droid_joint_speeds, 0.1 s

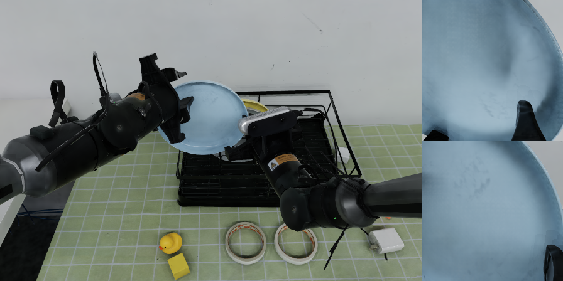R joints 42 114 -54 31 -53 -20, 447 -25 252, 94 31 -13, 32 -95 2, 4. L joints -26 92 -61 -40 -8 -78, 451 95 333, 87 -34 -36, 45 24 86, 38. Camera 23 31 669, 67 3 -74, -1 -100 -5

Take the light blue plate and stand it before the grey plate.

[0.00, 0.00, 0.00, 0.00, 0.00, 0.00, 1.00, 0.00, 0.06, -0.04, 0.07, -0.01, -0.07, 0.62]
